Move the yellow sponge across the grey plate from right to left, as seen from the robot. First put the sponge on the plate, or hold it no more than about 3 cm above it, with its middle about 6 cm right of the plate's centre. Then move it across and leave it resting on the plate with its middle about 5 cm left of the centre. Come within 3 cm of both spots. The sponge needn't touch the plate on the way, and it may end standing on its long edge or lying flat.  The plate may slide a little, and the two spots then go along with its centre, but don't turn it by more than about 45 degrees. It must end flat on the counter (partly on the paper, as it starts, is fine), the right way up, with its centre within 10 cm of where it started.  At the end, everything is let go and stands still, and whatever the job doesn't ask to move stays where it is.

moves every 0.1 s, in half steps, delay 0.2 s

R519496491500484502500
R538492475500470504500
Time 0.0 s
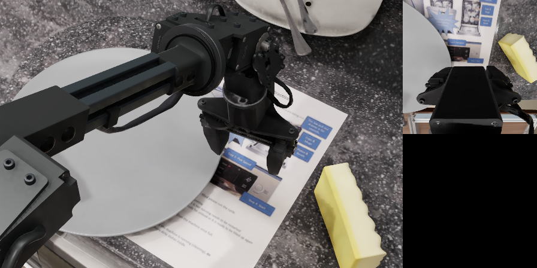C555 R510627333510600498411510545052

R556490466500474506500
R567490459500480506500
R559492462500486504500
R554496464500482504500
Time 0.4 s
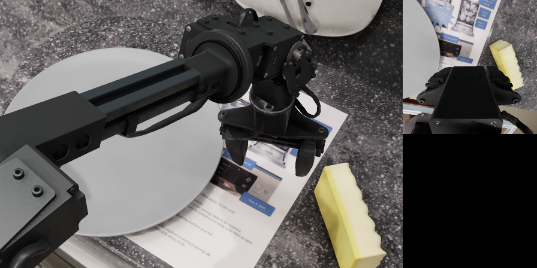C555 R519625329507600499403507522052

R548498469500478506500
R540500471498484504500
R532502476500486504500
R527506480500484506500
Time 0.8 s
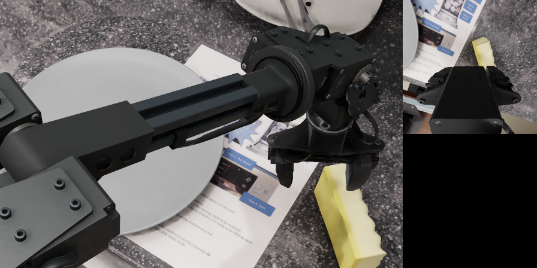C555 R528624324505600499400505507052

R523504482500486504500
R519504485500488502500
R509502489500494504500
R509504489500494504500
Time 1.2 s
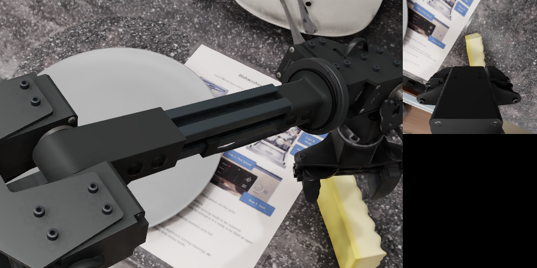C555 R532625321504600499400503494052

R511508489502488504500
R513510489500486504500
R513508489500486502500
R511506489500490502500
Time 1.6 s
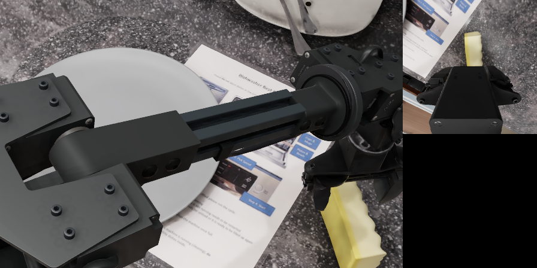C555 R534626320501600499401501485052

R505504492
R504502494
R502500494
R502500494
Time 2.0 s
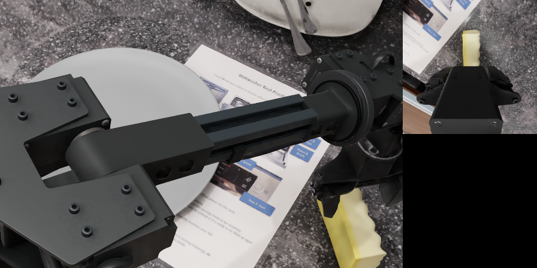C555 R535626320501600499402501481052

R500500496
hold
hold
hold
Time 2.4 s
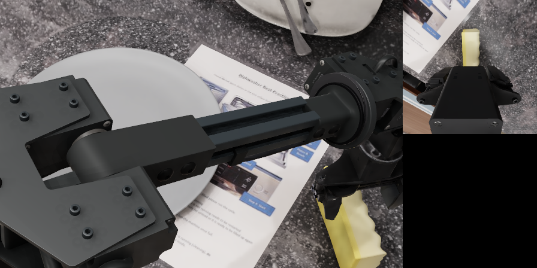C555 R535627319500600499402500481052

R498518500
R498532502500498500500
R500526504
R498526502
R498526502
R498524502
R498520502
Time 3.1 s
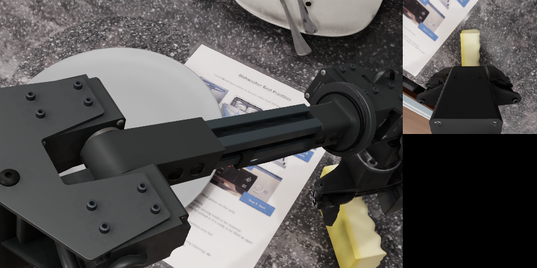C555 R536632319500600499402500481052

R500518504
R500520502
R500520502
R498514502502498500460
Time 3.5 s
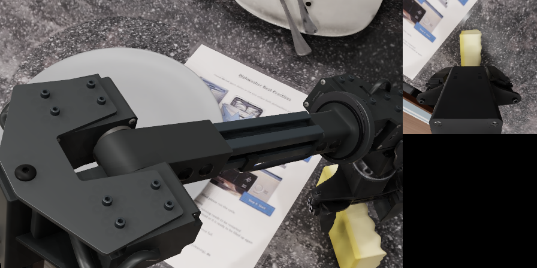C555 R536635319500600499402500481052

R498510502502498500460
R500506502500500500472
R500504502500500498490
R500504502500500498490
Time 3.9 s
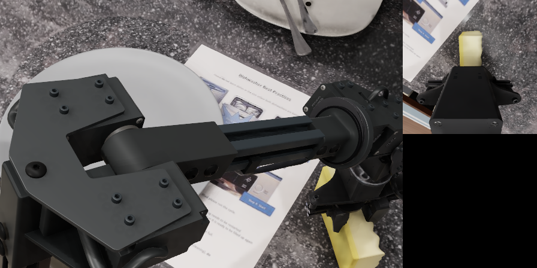C555 R535636319500600499402500480020

R500504502500500498490
hold
hold
hold
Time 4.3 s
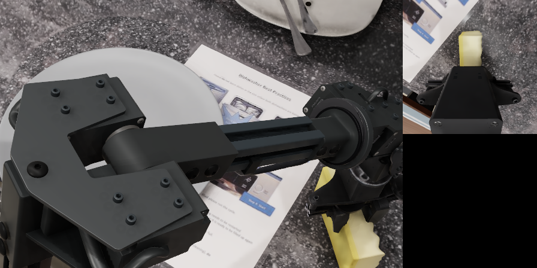C555 R536637320500600500402500480020

hold
R498484500
R496466502
R477446512
R457432519
R444440528
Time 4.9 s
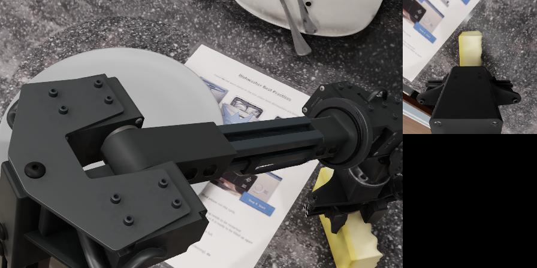C555 R534634319498600499402498481020

R436458531
R430468527
R455476517
R453484517
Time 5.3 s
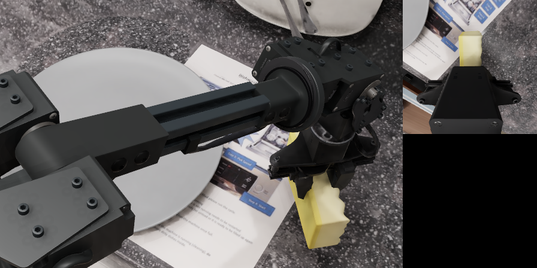C555 R522625325500600500402500482020

R439488522
R428486527
R453486519
R453492517
